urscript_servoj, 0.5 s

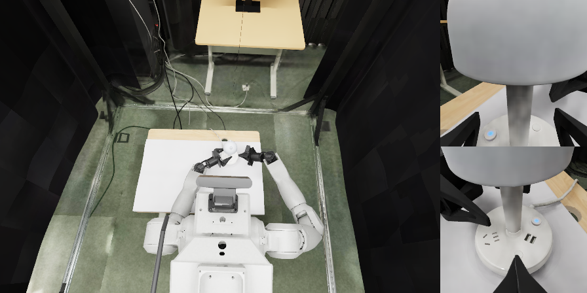R joints -10 -37 27 92 -16 -14 51, 554 -112 96, 27 84 -46, 95 -31 -1, 0. L joints 0 10 -19 -87 9 -6 39, 566 -32 105, 54 -84 0, -84 -54 0, 69. Camera -96 13 1485, 46 0 -89, 3 -100 1
servoj([-0.1798, -0.6462, 0.4732, 1.6120, -0.2835, -0.2421, 0.8918]) # right
rq_move(255) # right
servoj([0.0027, 0.1778, -0.3232, -1.5259, 0.1631, -0.1019, 0.6814]) # left
rq_move(59) # left

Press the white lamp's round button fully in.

servoj([-0.1162, -0.7309, 0.4033, 1.6524, -0.3344, -0.1996, 0.9252]) # right
servoj([-0.1276, 0.2836, -0.2347, -1.6737, 0.2396, -0.1030, 0.7429]) # left
rq_move(56) # left
